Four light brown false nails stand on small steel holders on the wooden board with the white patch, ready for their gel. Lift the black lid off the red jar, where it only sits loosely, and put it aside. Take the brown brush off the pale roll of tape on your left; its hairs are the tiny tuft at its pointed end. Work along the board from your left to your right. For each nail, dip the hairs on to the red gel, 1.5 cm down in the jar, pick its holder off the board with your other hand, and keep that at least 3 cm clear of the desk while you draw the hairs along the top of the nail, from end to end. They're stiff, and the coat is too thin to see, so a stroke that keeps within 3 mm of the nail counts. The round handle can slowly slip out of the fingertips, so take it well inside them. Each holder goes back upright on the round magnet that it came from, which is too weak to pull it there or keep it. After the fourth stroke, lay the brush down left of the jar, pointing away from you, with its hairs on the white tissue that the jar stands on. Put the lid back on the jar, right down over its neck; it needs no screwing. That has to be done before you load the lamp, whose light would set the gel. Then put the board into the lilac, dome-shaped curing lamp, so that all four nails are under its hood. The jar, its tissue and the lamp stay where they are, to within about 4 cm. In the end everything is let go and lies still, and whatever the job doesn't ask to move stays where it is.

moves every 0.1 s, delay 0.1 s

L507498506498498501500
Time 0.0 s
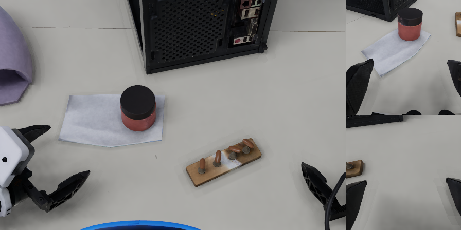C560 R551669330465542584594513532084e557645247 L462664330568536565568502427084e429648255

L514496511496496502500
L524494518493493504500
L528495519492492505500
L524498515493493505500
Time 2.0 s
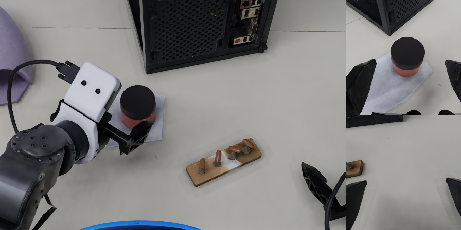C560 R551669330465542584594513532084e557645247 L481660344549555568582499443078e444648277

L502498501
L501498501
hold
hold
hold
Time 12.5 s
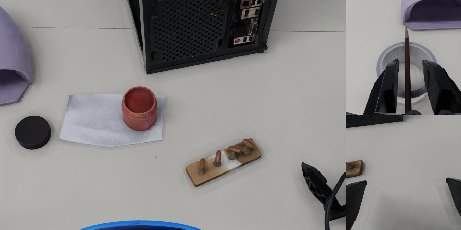C560 R551669330465542584594513532084e557645247 L404655310483548586598500520025e431646235

L497521515
L498517514
L500510509
L501505504
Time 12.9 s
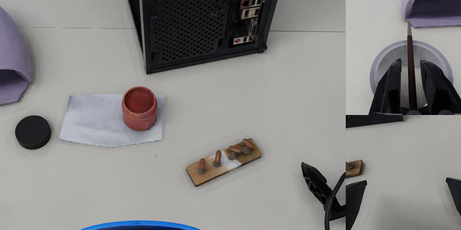C560 R551669330465542584594513532084e557645247 L403662315483549586598500519021e432647238

L502501502
L502501502
L502501501500501500479
L502500501500501499479
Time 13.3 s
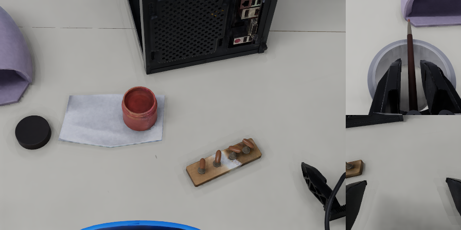C560 R551669330465542584594513532084e557645247 L403662315483549586598500519015e432647238

L502500501500500499492
L501500501500500500495
L500500500500500500495
L501500500500501500495
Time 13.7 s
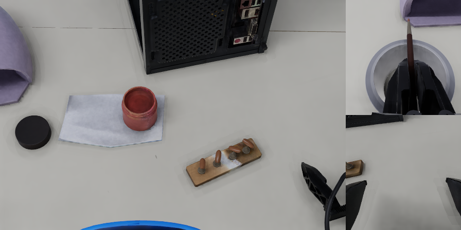C560 R551669330465542584594513532084e557645247 L403663316484549586598500519006e431647239

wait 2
L501488500
L502477500
L511474503496507501495
L519479505493513503495
L525488507490517503495
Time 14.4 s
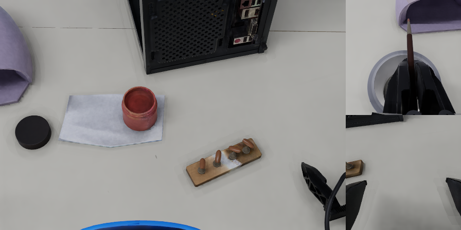C560 R551669330465542584594513532084e557645247 L405656316487551585599502513006e428645241

L528493508490517503495
L530497508489518502495
L529498508489518503495
L528497510489518503495
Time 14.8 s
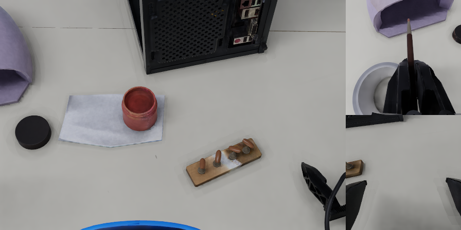C560 R551669330465542584594513532084e557645247 L414652319502560580599508491006e421639246

L528499510488517503495
L528499511488517502495
L528500510487517502495
L527499512488516503495
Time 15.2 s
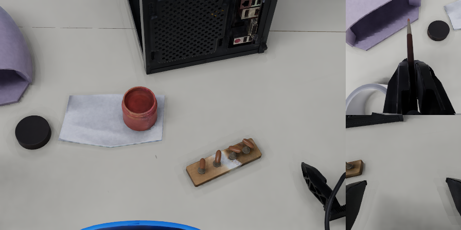C560 R551669330465542584594513532084e557645247 L425650324516569570594512467006e415631255

L526501512487516503495
R492499495500500499491 L527502512486516503495e496468531
R483498489500501498491 L526501513487516503495e500467532
R472496483500501496478 L527503512487515503495
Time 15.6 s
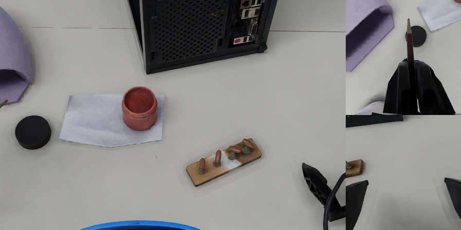C560 R551669329466542584594512532080e556645246 L435648328525578558585511448006e413623265

R466494480501501495482 L525503513488514503495
R472494485501500496491 L515503509491509503495
R471494485501500496482 L514503511492509503495
R468496483500501496483 L518500514492511503495
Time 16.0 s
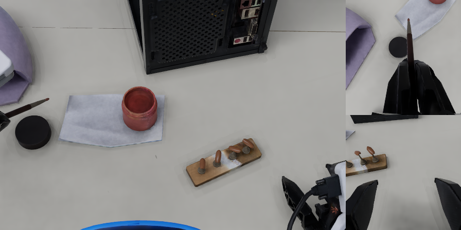C560 R540667323470543585595508530055e552647239 L446648333532586540571506430006e417614278

R470497483500500497491 L517496516495510503495
R468498487501500497483 L517500515494508505495
R464502488500500496483 L523500516494509505495
R462502489500500497491 L525497518495509504495
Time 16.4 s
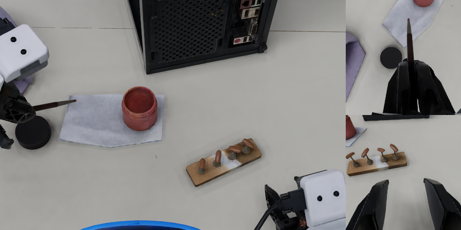C560 R530666319473544586596503529031e548648236 L454648336534590527560502420006e423611286

R464505495500500498491 L523500516496506504495
R468508500499499499492 L520500514498503505495
R471509502 L519498513499503504495
R476510501 L517496511500502503495
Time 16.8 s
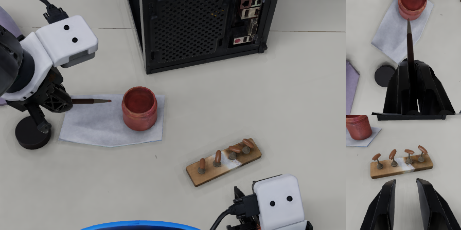C560 R520667319474544586596500528019e544650237 L465650340531593517551499414006e432609294

R480509500 L511495511501501502495
R483507500 L510494510502501502495
R485506500 L511493510
R486504501 L509493509502500501495
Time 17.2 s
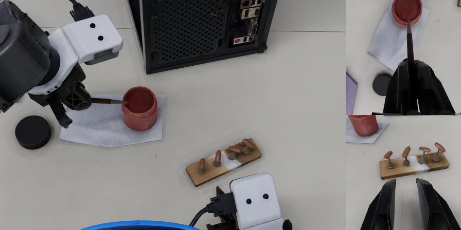C560 R515670319475546585596500529018e541652239 L469651341529595514548499412006e438608297

R486503501 L508492509
R486503501 L507492509502500501495
R487502501 L508492509
R488501500 L506492508503500501495
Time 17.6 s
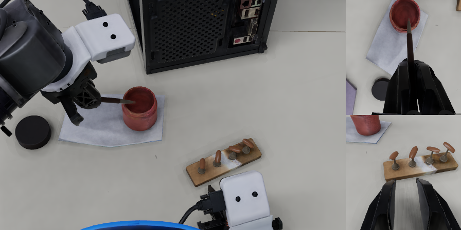C560 R512671321475546585596499528018e540653241 L472652342528595513547498412006e441608299

R491500499 L503491507
R493500498 L502490507503500500495
R493500498 L502490507
R493499498 L502490507503499500495
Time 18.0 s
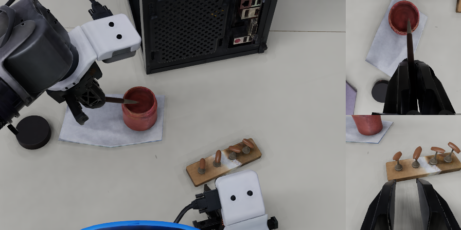C560 R511671321475546585596499528018e539653241 L473652342527595512547498412006e442608299

R494499498 L501490506503499500495
R495499498 L501493505
R497499499 L501496503
R498499500 L500497502
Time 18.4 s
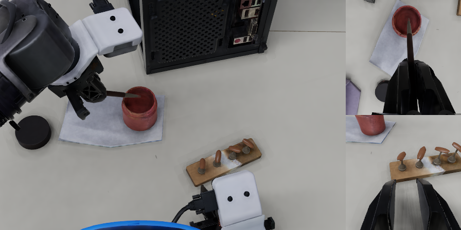C560 R510671321474546585596500529018e539653241 L473651343527595514547500412006e443607300

hold
hold
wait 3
R497502506 L500505500
R495505512501499500500 L501510500
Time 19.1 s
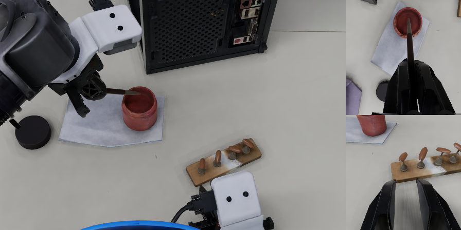C560 R510671321474545585596500529018e538653242 L473650344527595515547500412006e443607300

R494508515 L502515500500500501495
R495509514499499499500 L502516501
R495507512 L501516501
R497507510 L501515501499500501495
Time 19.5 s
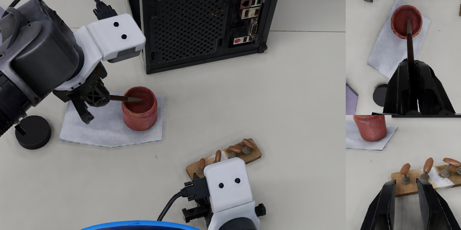C560 R507672326473544586595500530018e537654246 L474654344527595514547500412006e444609300

R499506506 L500511500
R500504503 L500506500
R501501501500500500482 L499494499
R501501501500500500482 L499483499
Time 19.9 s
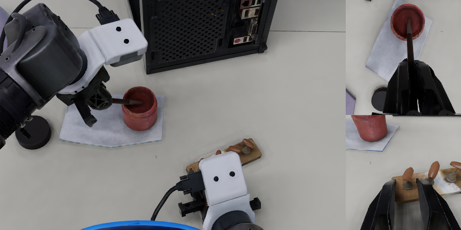C560 R507674328473545585595500531014e537655248 L475656344527595514548500412006e444610300

R501501501500500500492 L504477493501501499495
R502501501500500500492 L509477487501501497495
R502495501500500500492 L521487476502502493495
R501489500 L528494472503503491495
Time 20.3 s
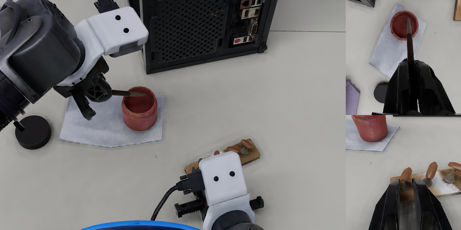C560 R507674328472545585595500531010e537655249 L476649342528595516547501412006e443608299

R500487500 L525498475504503491495
R499486501 L522497479504502492495
R498488503 L520498482504502494495
R498490503 L518499484503502495495
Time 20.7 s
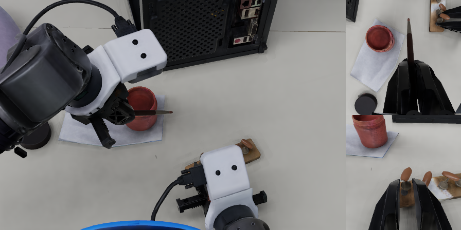C560 R507670329473545585595499531010e536655250 L484648334538591519545500411006e441613298

R498492503 L514500486502502495495
R498494502 L512502487500502496495
R498495501 L507502490
R498497503 L505503494
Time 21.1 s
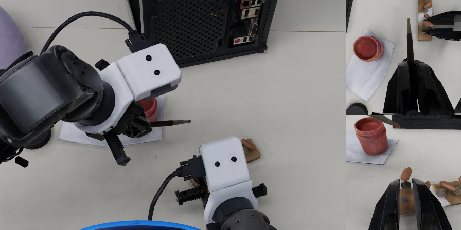C560 R507667330473545585595499531010e536655253 L489648330542588521543501410006e441616298

R497497505 L506505497
R497497507 L507506499500500499495
R497499506 L508507499e500498500
R497499506 L508506499e498496500
